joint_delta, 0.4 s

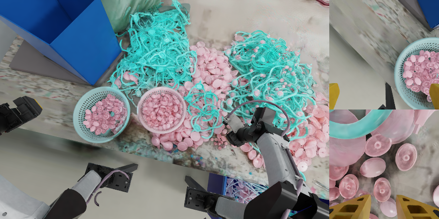R joints -14 100 60 -45 -6 -61, 306 -285 31, 11 8 -99, 74 -68 2, 25. L joints 58 76 98 -85 6 10, 160 450 310, 33 32 -89, 72 -69 1, 94. Camera 151 3 752, 27 6 -96, 22 -98 0

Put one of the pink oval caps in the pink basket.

R500544501519496537499
